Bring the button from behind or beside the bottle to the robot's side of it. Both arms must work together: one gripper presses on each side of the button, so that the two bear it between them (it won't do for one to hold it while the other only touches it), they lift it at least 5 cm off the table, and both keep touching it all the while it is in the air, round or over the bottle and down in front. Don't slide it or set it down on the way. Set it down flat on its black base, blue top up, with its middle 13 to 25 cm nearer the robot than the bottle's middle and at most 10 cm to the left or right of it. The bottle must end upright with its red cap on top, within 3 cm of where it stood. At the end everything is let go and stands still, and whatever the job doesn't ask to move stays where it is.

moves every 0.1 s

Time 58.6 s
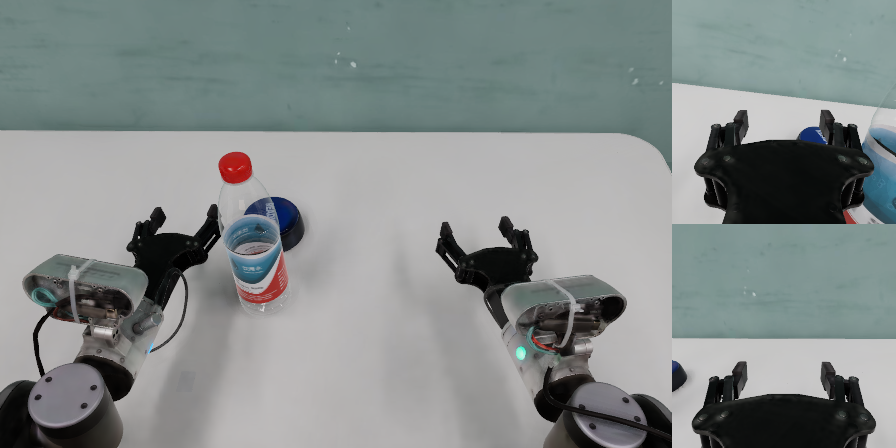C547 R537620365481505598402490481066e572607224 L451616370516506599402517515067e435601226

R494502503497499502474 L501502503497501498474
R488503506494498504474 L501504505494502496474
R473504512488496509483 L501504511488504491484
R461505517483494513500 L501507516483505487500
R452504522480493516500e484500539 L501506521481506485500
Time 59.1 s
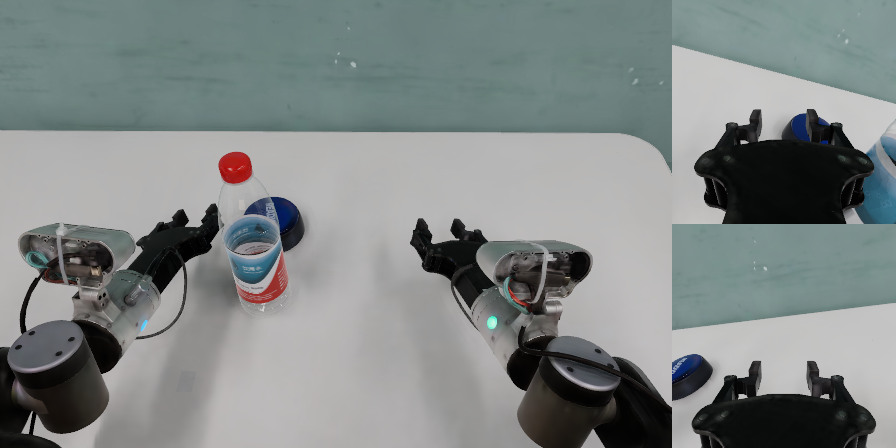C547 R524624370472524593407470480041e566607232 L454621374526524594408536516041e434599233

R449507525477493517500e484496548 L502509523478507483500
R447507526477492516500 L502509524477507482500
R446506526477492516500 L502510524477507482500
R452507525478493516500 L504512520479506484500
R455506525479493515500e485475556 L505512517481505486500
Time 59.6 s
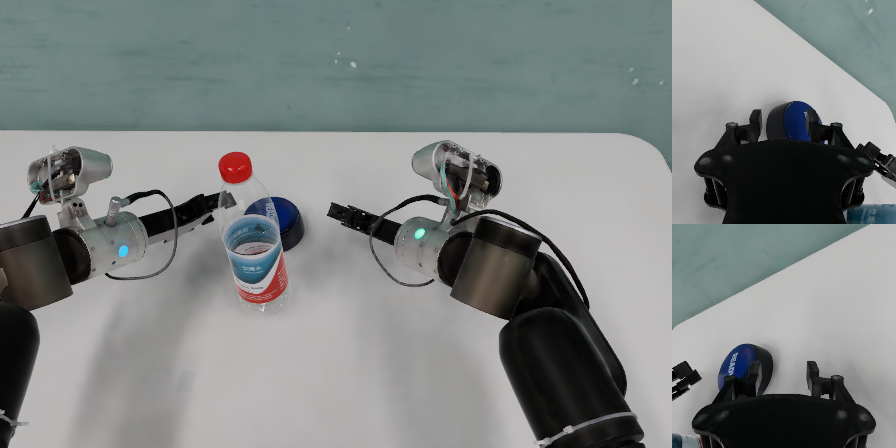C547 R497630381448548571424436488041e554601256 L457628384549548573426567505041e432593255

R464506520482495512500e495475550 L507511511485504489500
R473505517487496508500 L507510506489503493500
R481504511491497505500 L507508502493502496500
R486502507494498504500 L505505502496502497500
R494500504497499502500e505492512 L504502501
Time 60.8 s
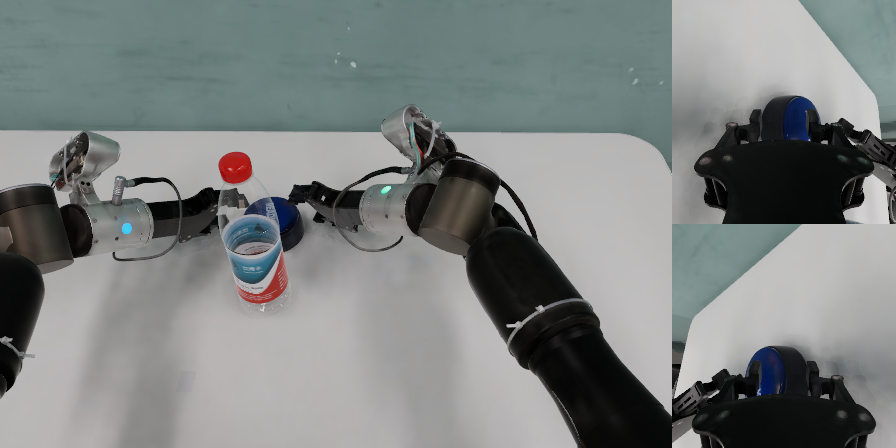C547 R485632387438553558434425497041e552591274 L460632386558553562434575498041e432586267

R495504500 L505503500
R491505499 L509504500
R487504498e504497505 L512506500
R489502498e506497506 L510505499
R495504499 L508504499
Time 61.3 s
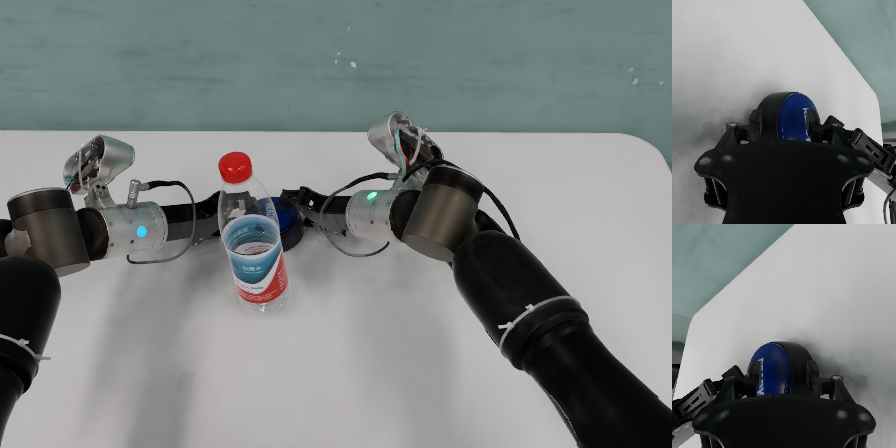C547 R481633387438553558434425497041e553590276 L464633386558553562434575498041e434587267

R493501497 L508502497
R491500495 L510500496
R490499494e504500501 L509500495
R489499493e506499502 L510500495
R490499494 L511500496
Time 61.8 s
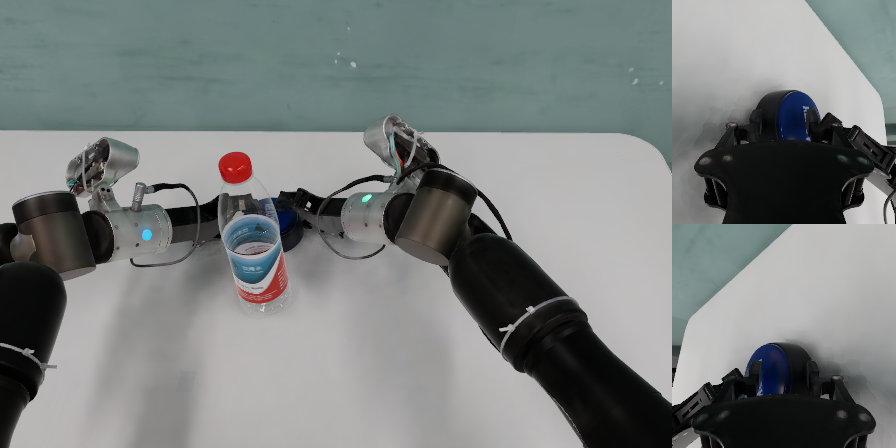C547 R481634387440553559433426498041e555590276 L464634386556553564433574497041e435588265

R490498494 L511499497
R491497494 L511498497
R491496494e506498503 L511497497
R491493495e508498504 L511494498
R490491495 L511492498
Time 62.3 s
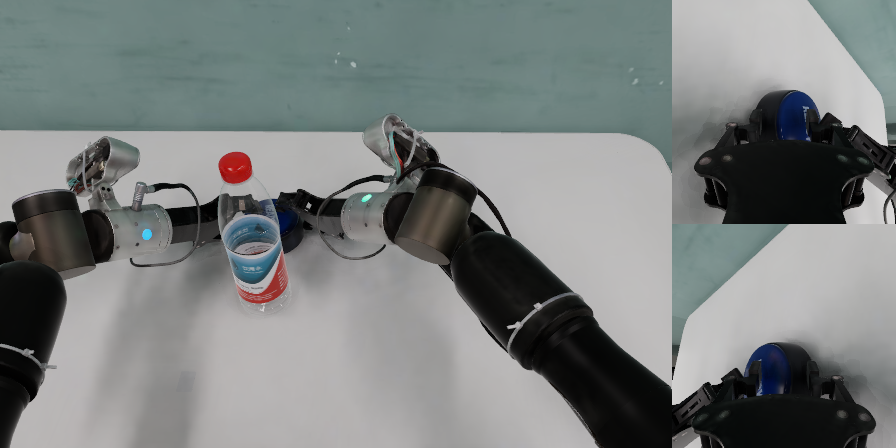C547 R481634386440554559433426499041e557590277 L465633385556554563432574496041e435589265

R490486496 L510488499
R490483496501498502500 L510485499
R490480497500498503500 L510483500
R491479496500498503500e507497504 L511481499e496500499
R491476497501498502500e509496505 L511478499e496500499
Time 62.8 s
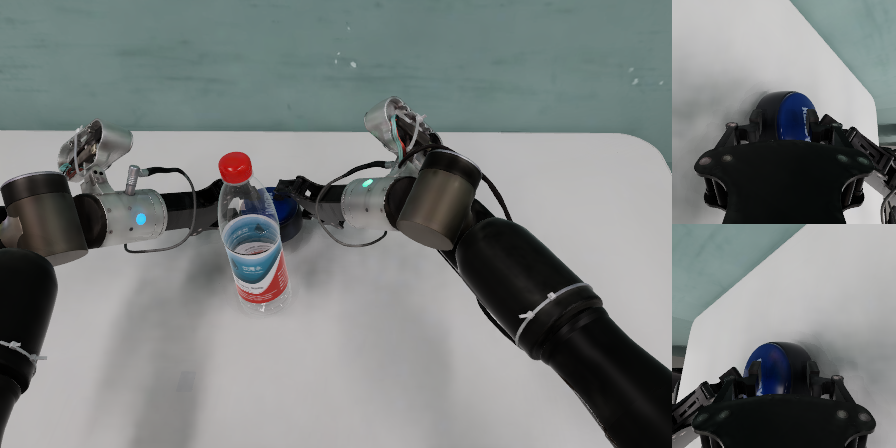C547 R481628386440554558433426500041e559589278 L465627385556554563433574496041e434589264

R490474497502497501500 L510478498
R489471497501498502500 L509476499
R489469497501498502500 L509473499
R490472497501498502500 L509476500
R490477497501498503500e506495506 L509481500
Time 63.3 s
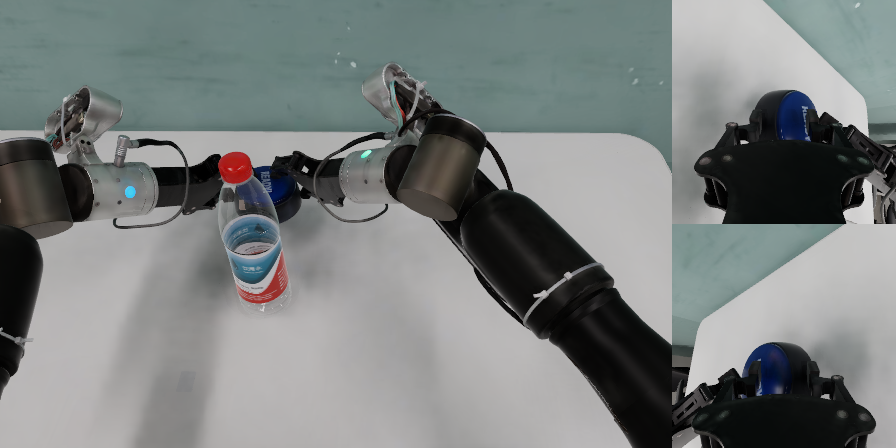C547 R481618386440555558432426500041e561588279 L465617385556554563432574496041e433588265

R489485496501498503500e506496505 L509489500e496499500
R491491497502498501500 L510493499e496499500
R489494495 L509497498
R490494495500498502500 L510497499
R490494495500497502500 L510497499
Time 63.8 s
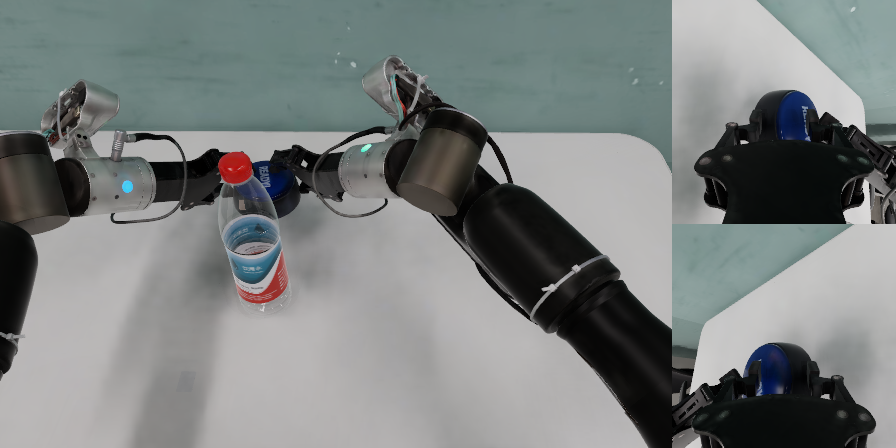C547 R481617387440554559432426499041e562587280 L465616385556554563433574496041e432588265

R490493495501497502500 L509497499
R490493496501498502500 L509496499
R490494496 L509497499
R490494496 L509497499
R490494496 L509497498
R490494495500498502500 L509497498
R490494495500498502500 L509497499
R490494496501498502500 L509497498
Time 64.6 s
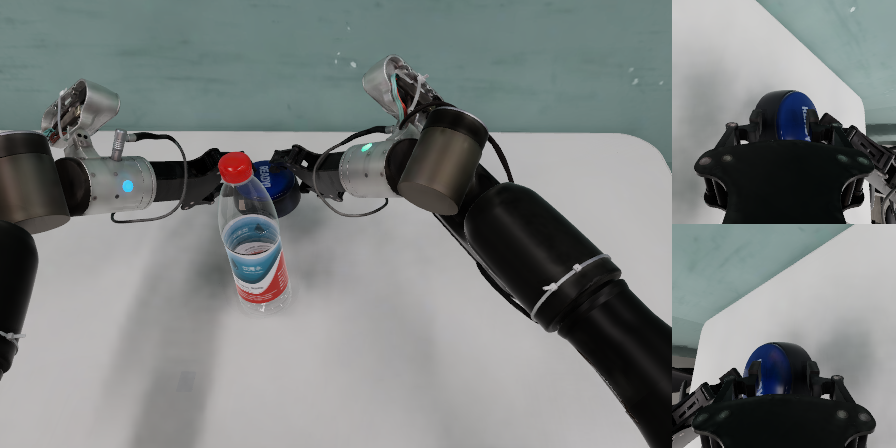C547 R481617387440554559432426499041e563587280 L465616385556554563433574496041e432588265

R489488496501498502500 L509491498
R489483496500498502500 L509485499
R489470495501498502500 L509473499
R490459496502498503500 L509463500
R489447495506497503500e507493507 L508450500506501498500
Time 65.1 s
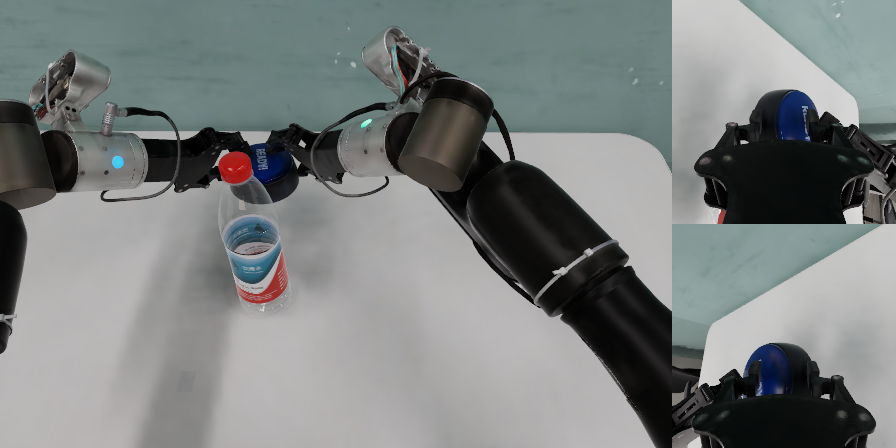C547 R481607386440554559432426499041e563586281 L465606385555554563432574496041e433587266

R489441494509497503500e509493507 L509444498510501498500e494499498
R490440492512497502500 L510442495512502498500e489500495
R490441490512497502500 L509446492512502500500
R491442482510498502500 L510448485510502500500
R491443475509498502500 L510448478508502499500e493502493
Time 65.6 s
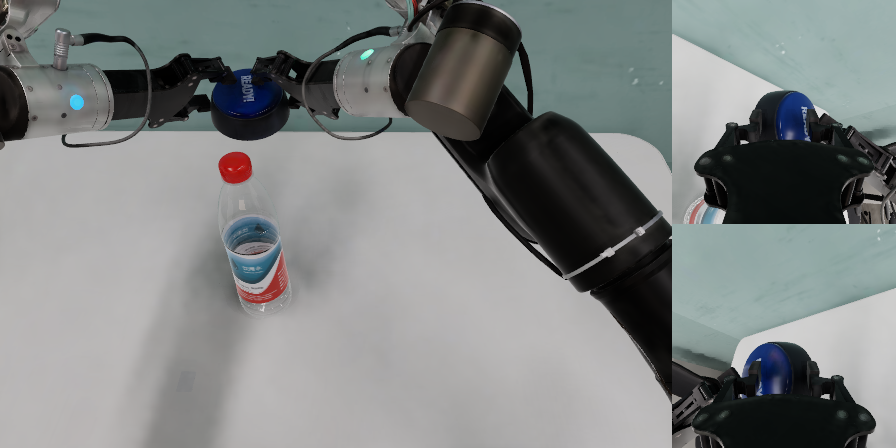C547 R481580383440543568432428486041e567585282 L465579382555542572432573509041e431588263

R491452463506497503500 L510456467505502498500e478501485
R492462453502497503500e508506494 L511467457502503499500
R493476446501497502500e510511488 L512482449501503500500
R492485442502497501500 L510489445502503500500e487512464
R490496439501496502500 L509499444e482510456
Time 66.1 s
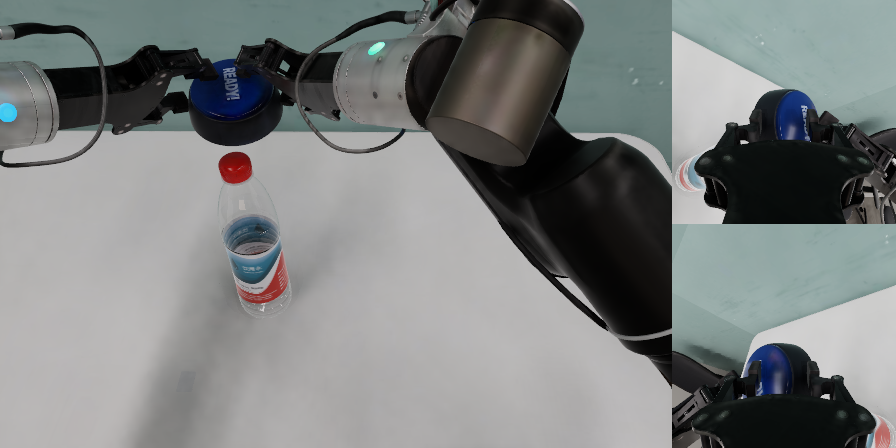C547 R482568361440540569433428484042e571590276 L466567359555540573432573511041e422591250

R491501439500496502500 L510503444
R492511441500496502500 L511513445
R492516443501496502500 L510518447e482500437
R491527448498497502500 L510527452498502498500e478492436
R491534452496497502500 L509535456496503499500
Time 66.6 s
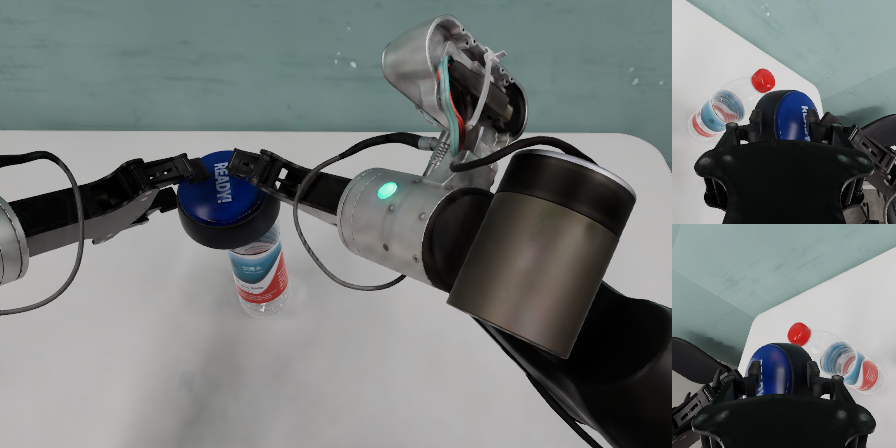C547 R482577337440541569433427485042e577599261 L466577336554541573431572510042e414592223

R491540459493496501500 L510541463492503498500
R491542465490496501500 L510543469490502497500e485483463
R492543470490497502500 L510543473490502496500e480479469
R492545472490497502500 L511547473489504497500
R492547473492497501500 L511548474491503497500
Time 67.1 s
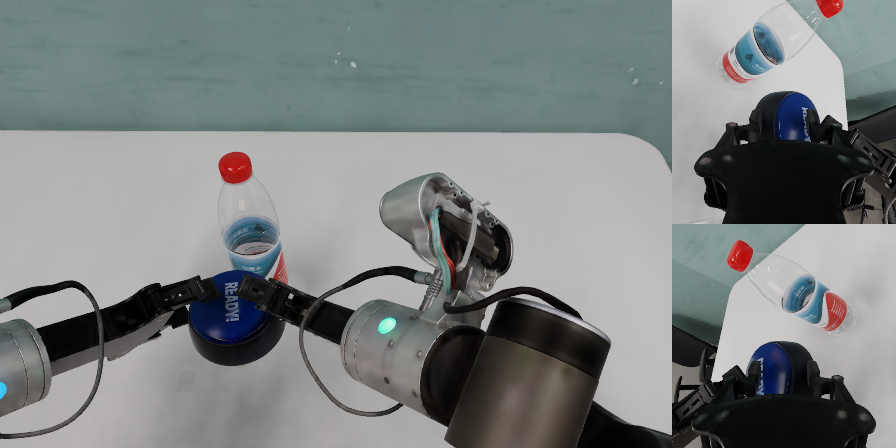C547 R482601324440551561433426496042e583603247 L466600324554551566432573499042e409586206

R492546474494498501500 L511547474494503497500
R493547477496498502500 L511548477496503497500e497488479
R493547480498497502500 L512548481498502497500
R493543485499497501500 L512543486498502497500
R493537489 L512538489498503497500
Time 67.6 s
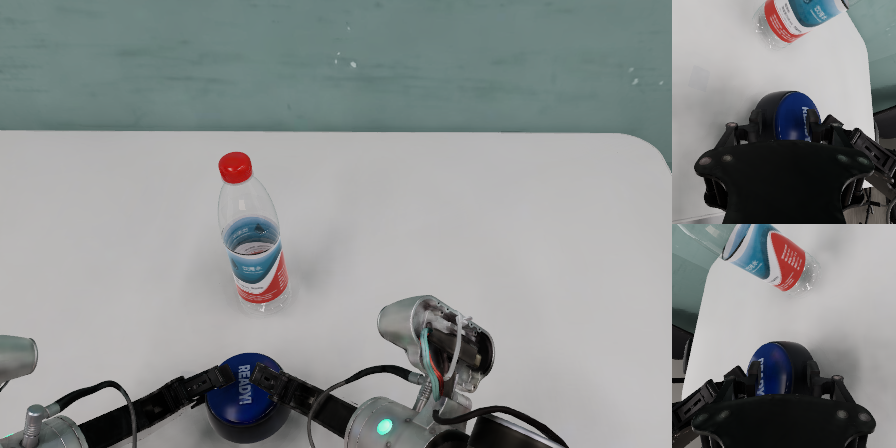C547 R482624318440553559432426498042e588603237 L466625317554554564432573496042e409582198

R493528492 L511528493499503497500
R493522493 L511522494499502497500
R493513494 L511513496500502497500
R493508494 L511507496500502497500
R492501495 L511501497500502497500
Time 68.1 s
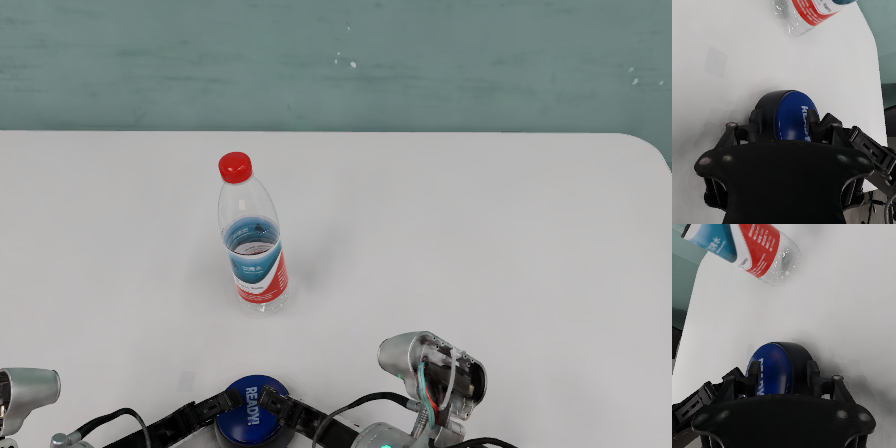C547 R482634318440553559433426498042e589603235 L466633317555554564432573497042e409582199

R492499493 L511501495499502497500
R492499492 L511500494499502497500
R492499492 L511500494499502497500
R492499492 L511500494499502497500
R492499492 L511500494499502497500
R492499492 L511500494499502498500
R492499492 L511500494499502498500
R492499492 L511500494499502498500
R492499492 L511500494499502497500
R492499492 L511500494499502497500
R492499492 L511500494499502497500
R492499492 L511500494499502498500
R496500496 L505500497499502498500
R500500500 L500500500499502497500
R504499500 L496499500
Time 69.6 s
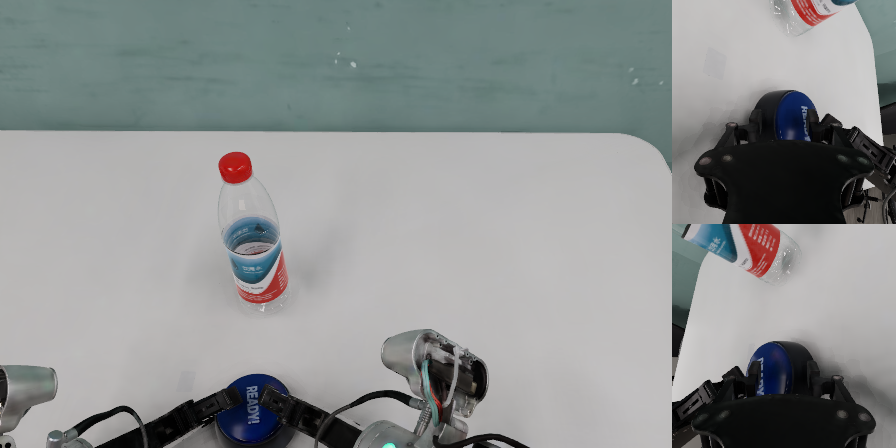C547 R482634318438553558434425497041e591602235 L466633317557552563434575498042e408582200

R508498499 L492498499
R517488501 L483489500
R522479501 L477482499
R523470503500501500526 L476472500500499501525
R521466502500500500526 L477467500500499501525
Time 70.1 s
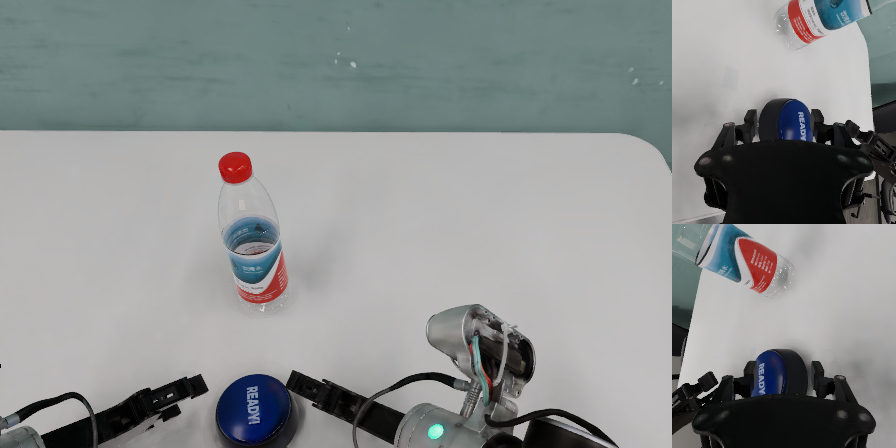C547 R491626318438554557433425498056e597599235 L457625317558553562435576497056e404578198

R515472502501500501517 L483473501501500501516
R510481502 L489483500
R504491500 L495493499
R502496500 L498497500
hold
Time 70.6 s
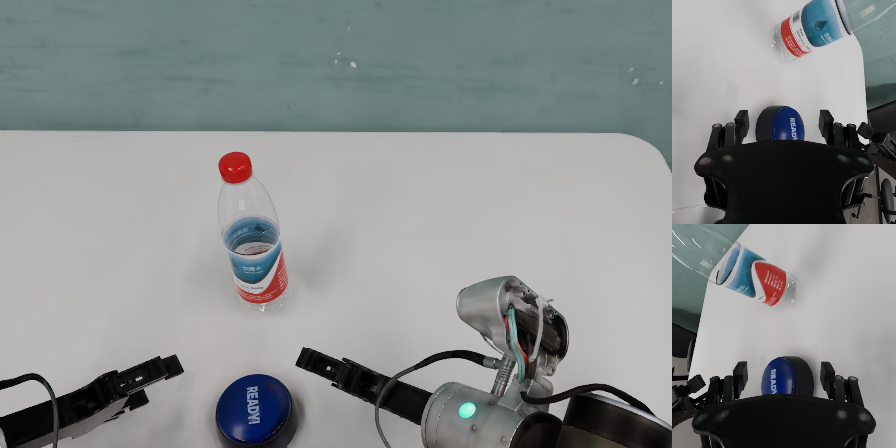C547 R495619319438553558434425498066e601598235 L453619317557553562434575497065e402575197

hold
hold
hold
hold
hold
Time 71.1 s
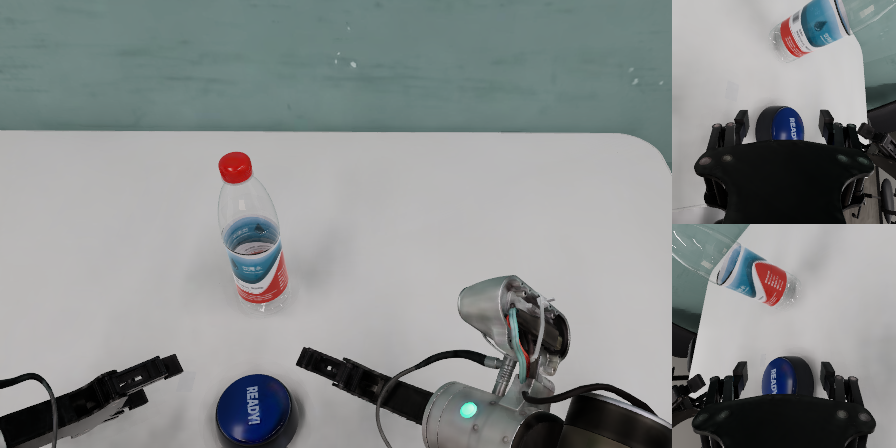C547 R495619319438553558434425498066e601597235 L453619317557553562434575497065e402575197

hold
hold
hold
hold
hold
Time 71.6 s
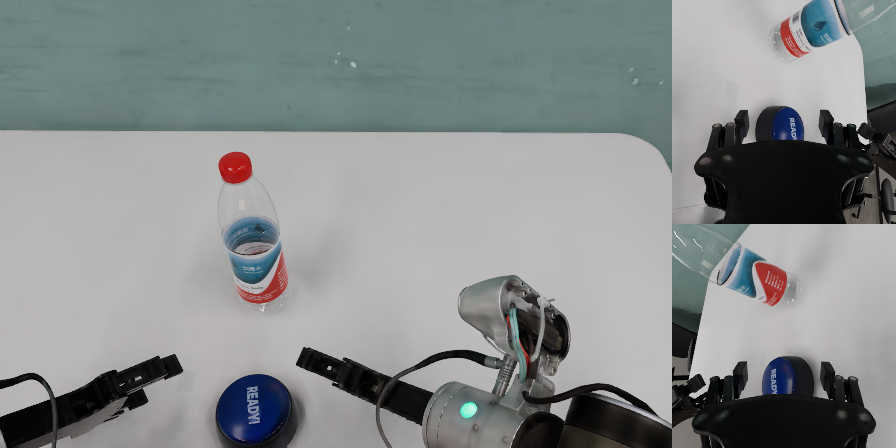C547 R495619319438553558434425497066e601597235 L453619317557553563434575497065e402575197

hold
hold
hold
hold
hold
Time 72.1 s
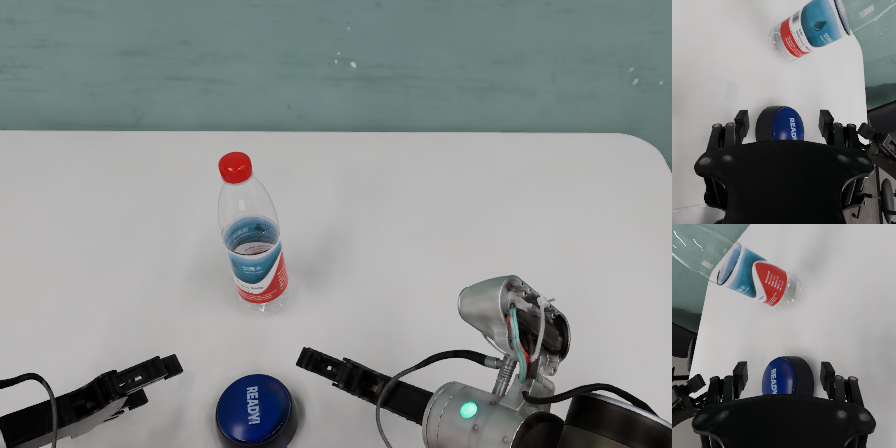C547 R495619319438553558434425497066e601597235 L453619317557553563434575497065e402575197

done
